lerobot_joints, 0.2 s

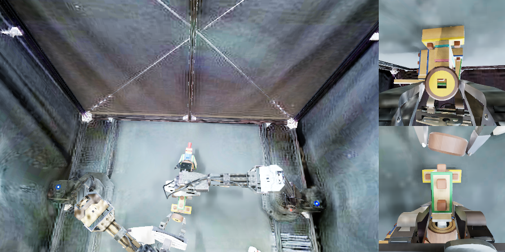R joints -1 27 -18 5 80 95, -16 23 121, -9 1 -100, 11 99 0, 31. L joints -38 31 -4 53 92 55, -115 42 129, 82 -26 -52, 29 96 -2, 51. Camera -220 6 1246, 44 0 -90, 3 -100 2
{"right_j1.pos": -1.3, "right_j2.pos": 27.0, "right_j3.pos": -18.4, "right_j4.pos": 5.0, "right_j5.pos": 79.8, "right_j6.pos": 94.9, "right_grip.pos": 50, "left_j1.pos": -38.0, "left_j2.pos": 30.9, "left_j3.pos": -4.0, "left_j4.pos": 52.7, "left_j5.pos": 92.1, "left_j6.pos": 54.7, "left_grip.pos": 83}

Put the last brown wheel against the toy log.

{"right_j1.pos": -1.3, "right_j2.pos": 27.0, "right_j3.pos": -18.4, "right_j4.pos": 5.0, "right_j5.pos": 79.8, "right_j6.pos": 94.9, "right_grip.pos": 0, "left_j1.pos": -37.4, "left_j2.pos": 31.0, "left_j3.pos": -3.4, "left_j4.pos": 53.4, "left_j5.pos": 92.3, "left_j6.pos": 53.7, "left_grip.pos": 17}
